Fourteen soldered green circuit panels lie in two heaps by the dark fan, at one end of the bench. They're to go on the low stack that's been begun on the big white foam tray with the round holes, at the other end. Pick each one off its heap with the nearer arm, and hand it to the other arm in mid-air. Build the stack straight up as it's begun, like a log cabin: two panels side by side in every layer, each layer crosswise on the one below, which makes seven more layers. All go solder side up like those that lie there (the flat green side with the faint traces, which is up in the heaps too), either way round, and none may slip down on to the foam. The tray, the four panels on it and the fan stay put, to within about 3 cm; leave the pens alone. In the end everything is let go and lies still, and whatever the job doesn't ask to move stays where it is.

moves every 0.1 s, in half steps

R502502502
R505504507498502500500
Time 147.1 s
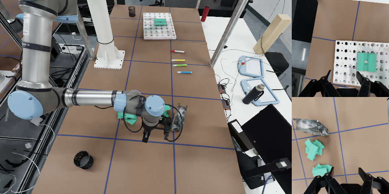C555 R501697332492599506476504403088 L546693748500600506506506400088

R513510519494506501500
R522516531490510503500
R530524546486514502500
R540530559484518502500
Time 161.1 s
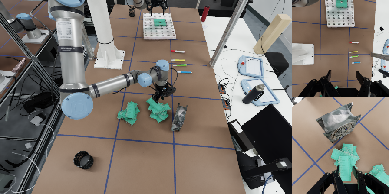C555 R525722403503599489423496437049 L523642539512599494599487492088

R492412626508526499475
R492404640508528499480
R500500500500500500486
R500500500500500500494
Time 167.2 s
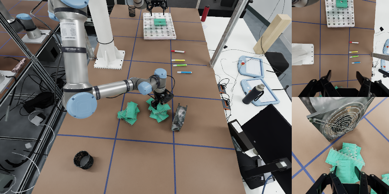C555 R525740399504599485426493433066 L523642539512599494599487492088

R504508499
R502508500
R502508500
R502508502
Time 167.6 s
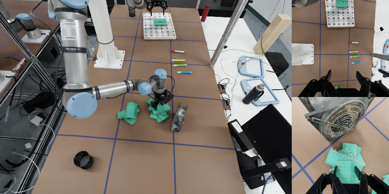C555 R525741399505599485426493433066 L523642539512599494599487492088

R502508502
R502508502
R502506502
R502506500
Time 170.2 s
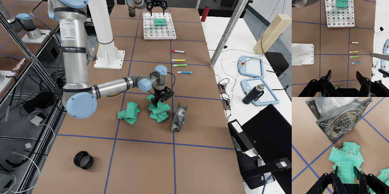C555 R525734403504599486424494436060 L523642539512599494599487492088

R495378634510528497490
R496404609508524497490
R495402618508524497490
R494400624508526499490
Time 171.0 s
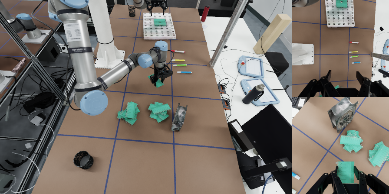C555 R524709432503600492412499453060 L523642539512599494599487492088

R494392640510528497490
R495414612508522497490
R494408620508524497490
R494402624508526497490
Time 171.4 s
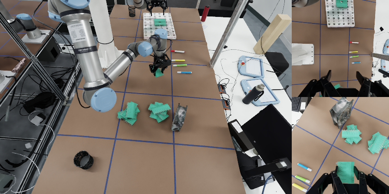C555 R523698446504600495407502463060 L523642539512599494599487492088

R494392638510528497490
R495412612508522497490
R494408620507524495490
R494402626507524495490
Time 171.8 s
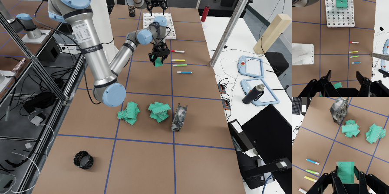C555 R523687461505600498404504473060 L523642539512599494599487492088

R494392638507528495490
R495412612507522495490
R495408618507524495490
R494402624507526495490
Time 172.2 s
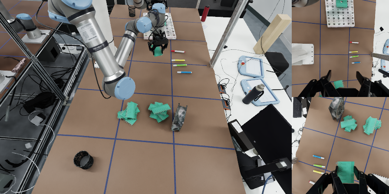C555 R522675476507600500402507483060 L523642539512599494599487492088

R494392638507528495490
R495412612505522495490
R493406618507524495490
R494402624507526495490
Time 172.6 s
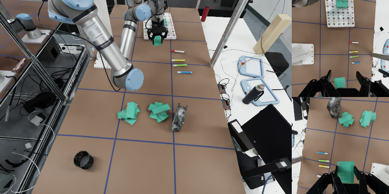C555 R522664490509600502401509494060 L523642539512599494599487492088

R494392638507528493490
R497414611505522495490
R495408618505522495490
R496418605503516496490
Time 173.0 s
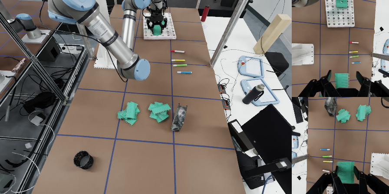C555 R521653505511599504401511504060 L523642539512599494599487492088

R495420601504512497490
R496440575502508498490
R497460551
R498476529
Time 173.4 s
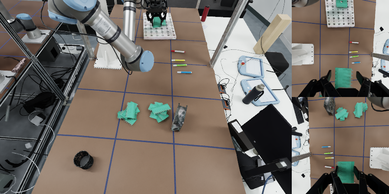C555 R521645514513599504401512509060 L523642539512599494599487492088

R500488516
R501494508
R501498504
hold
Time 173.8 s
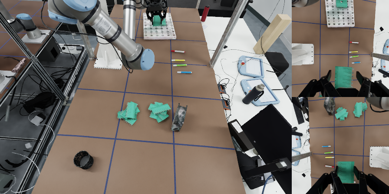C555 R521644516513599504401512509060 L523642539512599494599487492088

hold
hold
hold
L500500498500500500484
L500502498498500500484
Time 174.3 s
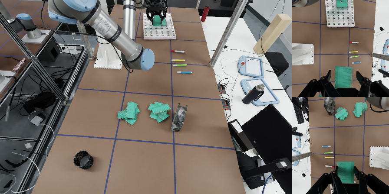C555 R521644516513599504401512509060 L523642539512599494599487492088

L499504496498500500484
L499506494
L499506494
L499506496
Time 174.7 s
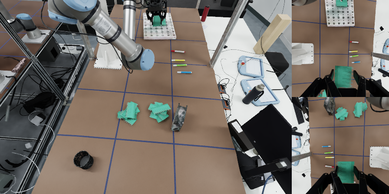C555 R521644516513599504401512509060 L523642539513599493599487492072

L499508496498500498500
L499508496
L499508494
L499508494
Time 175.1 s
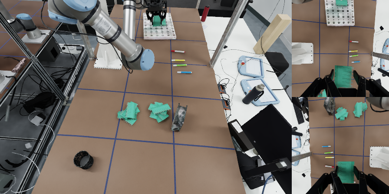C555 R521644516513599504401512509060 L523643538513599493599486492072

L499506496
L499506496
L500508498
L498506498
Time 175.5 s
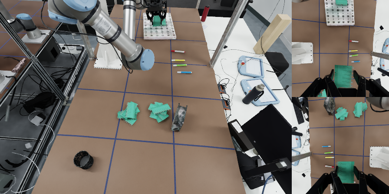C555 R521644516513599504401512509060 L523643537513599492599486492072

L498506498
L498504498500498500460
L498504500500498500460
L500504500500498500460
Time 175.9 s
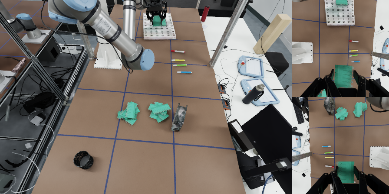C555 R521644516513599504401512509060 L523643537513599492599486493066

hold
R500500500500500500528 L500502500500500500467
R500500500500500500528 L500502500500500500467
R500500500500500500528 L500502500500500500467
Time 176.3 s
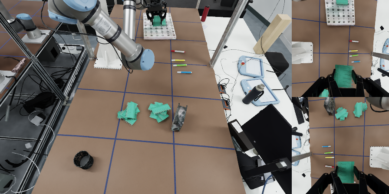C555 R521644516513599504401512509061 L523644537513599492599486493060

R500500500500500500528
R500500500500500500526
R500500500500500500509
hold
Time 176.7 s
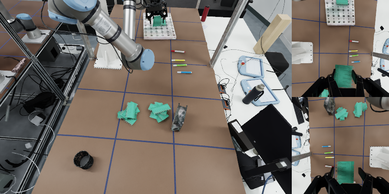C555 R521644516513599504401512509087 L523644537514599492599486493060

hold
L507506505
L527526519
L560560542502500502490
L599598578
L639636621504498503490
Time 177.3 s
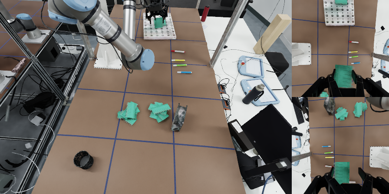C555 R521644516513599504401512509087 L528650541513599493599487493060

L670670671504498503490
L641638649
L653656694504498503490
L611612651
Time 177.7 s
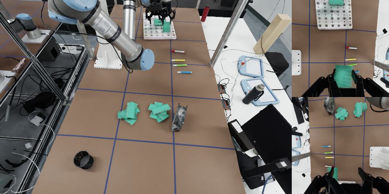C555 R521644516513599504401512509087 L546669560511599494599488493060

L629636709503496504490
L596602665
L612628735
L583596687
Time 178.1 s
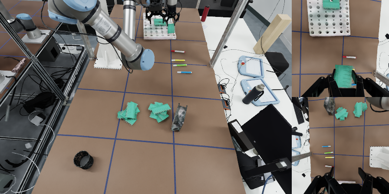C555 R521644516513599504401512509087 L559684582510599495599490494060

L589620761500496502490
L564590707
L561610780499496504490
L543582720
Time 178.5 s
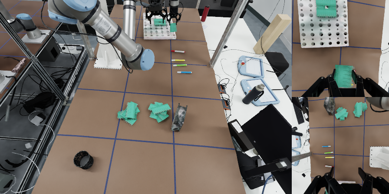C555 R521644516513599504401512509087 L568696610509599496599491495060

L532596788496496503490
L520570725
L502582786496496503490
L495560721
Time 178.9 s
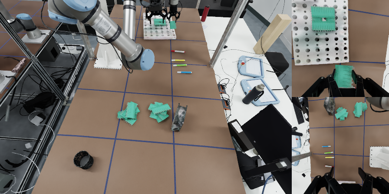C555 R521644516513599504401512509087 L571707640508600494600492497060

L473566770496496503490
L475548707
L452552744494496501490
L432552761494496501490
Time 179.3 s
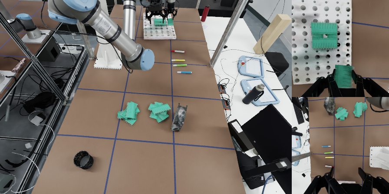C555 R521644516513599504401512509087 L568714668507600493600493498060

L439540710494496501490
L427538707494496501490
L427530679496496501490
L437524646
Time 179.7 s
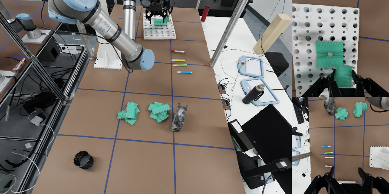C555 R521644516513599504401512509087 L560719693507599491600493500060

L455516601
L472508562
L486504534
L494500517
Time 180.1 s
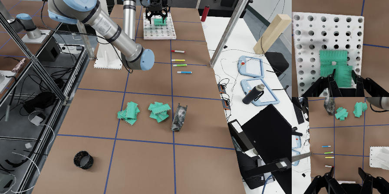C555 R521644516513599504401512509087 L555721703507599490600493501060

L499498508
L501498504
hold
hold
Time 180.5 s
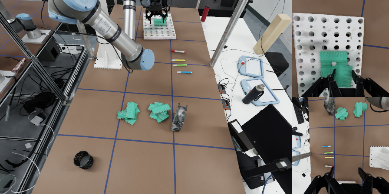C555 R521644516513599504401512509087 L555720704507599490600493501060

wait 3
R501506496
R506526487
R512558468498498502500
R517596445497498504500
R521636416495498507500
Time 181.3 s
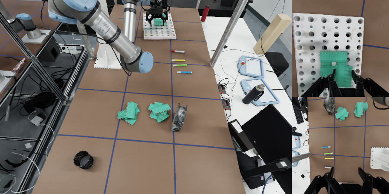C555 R522650513512599504401512508087 L555720704507599490600493501060

R519672386493498509500
R515702355493498511500
R508664378495500509500
R497678353493500511500
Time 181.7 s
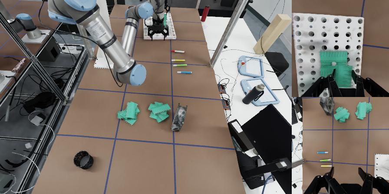C555 R524671499508600501401508507087 L555720704507599490600493501060

R483692325493500511500
R483654353493498509500
R466670319493498511500
R448678289493498511500
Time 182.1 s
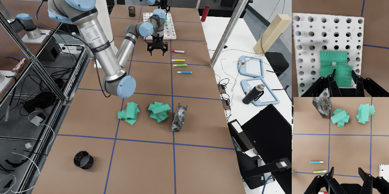C555 R522691480504600499400504507087 L555720704507599490600493501060

R453642325495498511500
R432652293493500511500
R409650268494500513500
R422618311495500511500
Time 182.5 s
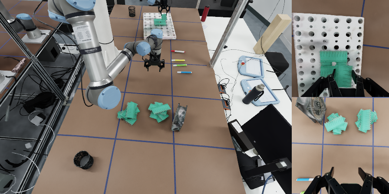C555 R515710455499600496400500506087 L555720704507599490600493501060

R401616283493500511500
R381606268493498511500
R401580313495498509500
R382574296495498511500
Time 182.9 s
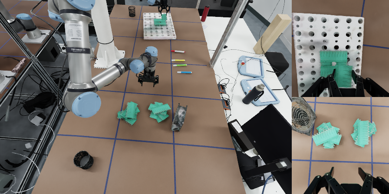C555 R503722430495600494400496506087 L555720704507599490600493501060

R370562293495500511500
R357552285495500511500
R385538330495500509500
R384526342497500508500
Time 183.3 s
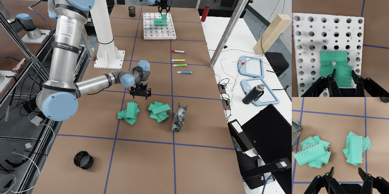C555 R488729407491599492401492506087 L555720704507599490600493501060

R395516361497500506500
R403510378497500506500
R421504404
R445502435
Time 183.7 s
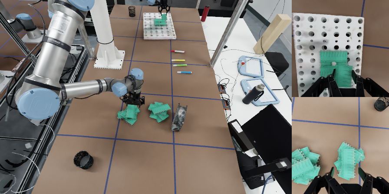C555 R477730392489599491401489506087 L555720704507599490600493501060

R466500460
R481500478
R490502489
R493502493
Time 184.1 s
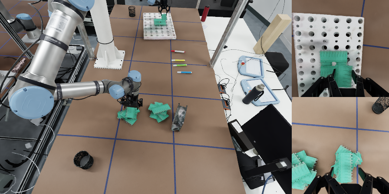C555 R474730389488599490401489506087 L555720704507599490600493501060

R495502495
R497500496
hold
hold
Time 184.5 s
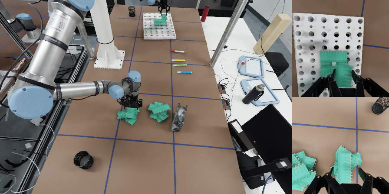C555 R474731388488599490401489506087 L555720704507599490600493501060

hold
hold
R499506496500500500478 L499508508
R499512490500500500478 L498518516
R500518486500498502478 L497526525
